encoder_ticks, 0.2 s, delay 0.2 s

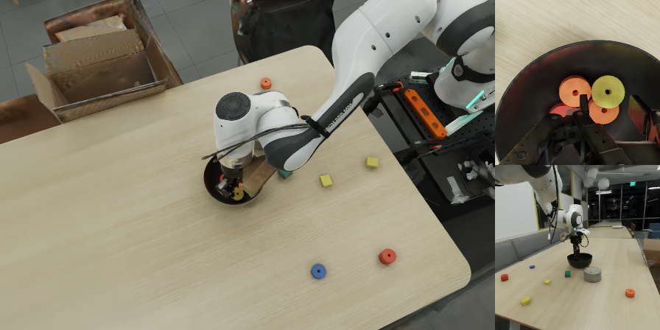R joints 9 58 -1 -69 6 129 59, 759 114 49, 2 7 -100, 82 57 6, 43. Camera 838 505 958, -12 -44 -89, -96 29 -1
2146,2707,2032,1266,2113,3521,2722,43

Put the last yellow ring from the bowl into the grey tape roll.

2145,2721,2035,1273,2114,3533,2714,42
